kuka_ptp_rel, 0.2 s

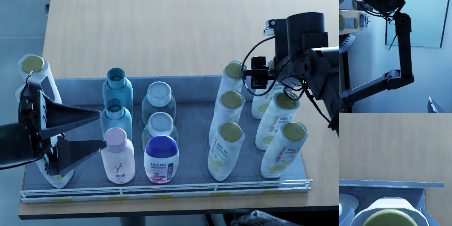R joints 5 118 110 -46 1 1, 536 -256 164, 57 3 -82, 6 -100 1, 61. L joints -11 78 56 21 70 -87, 306 84 328, 18 -98 1, 0 1 100, 84. Camera 5 1 872, 52 -4 -85, -1 -100 4

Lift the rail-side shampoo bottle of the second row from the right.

R: PTP_REL {A1 -0.03, A2 -0.17, A3 0.19, A4 -0.20, A5 -0.09, A6 0.18}
R: GRIP(62.0)
L: GRIP(85.0)
